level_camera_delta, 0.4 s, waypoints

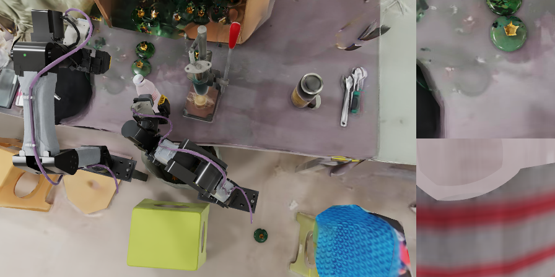R -191 1016 341, 4 25 97, 98 -18 1, 58. L -347 827 406, 13 89 44, 96 -1 -27, 93. Camera 1573, 0 98 19, 100 0 0

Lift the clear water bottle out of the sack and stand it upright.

R490455533519506520459 L500500500
